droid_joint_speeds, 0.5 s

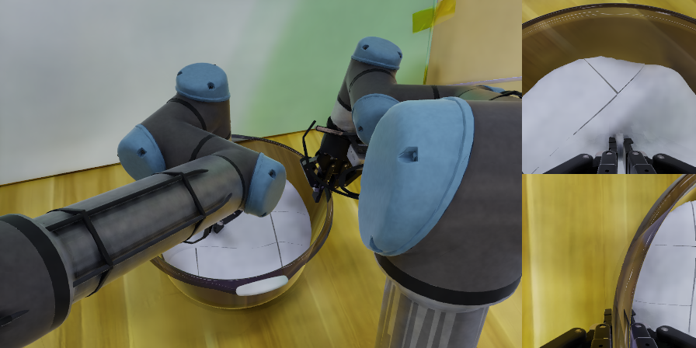R joints 73 -77 106 -115 -78 -18, 554 -278 126, 0 23 -97, 0 97 23, 16. L joints 44 -65 90 -115 -90 3, 531 -63 128, 0 0 -100, 76 65 0, 9. Camera -98 16 858, 70 -18 -69, -25 -97 0

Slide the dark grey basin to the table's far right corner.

[0.00, 0.00, 0.00, 0.00, 0.00, 0.00, 1.00, 0.00, -0.05, -0.23, 0.28, 0.00, 0.00, 1.00]
